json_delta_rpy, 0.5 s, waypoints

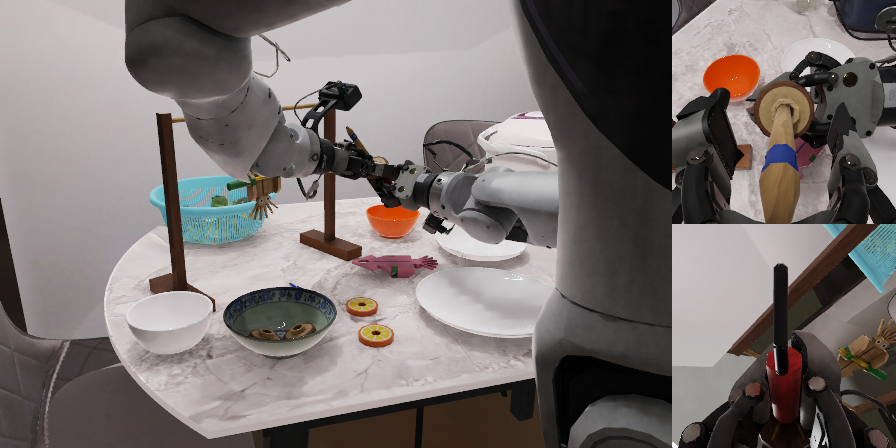R 490 -128 165, 100 5 -1, -4 74 -67, 7. L 459 -93 199, 2 -96 -26, -100 -2 -1, 68. Camera -193 560 407, 71 -63 -32, -66 -75 0

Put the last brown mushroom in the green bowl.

{"right": {"position": {"x": 0.0, "y": 0.1, "z": 0.1}, "grip": 0.00}, "left": {"position": {"x": 0.8, "y": -1.4, "z": -0.6}, "rotation": {"roll": -0.2, "pitch": -0.3, "yaw": 0.3}, "grip": 0.28}}
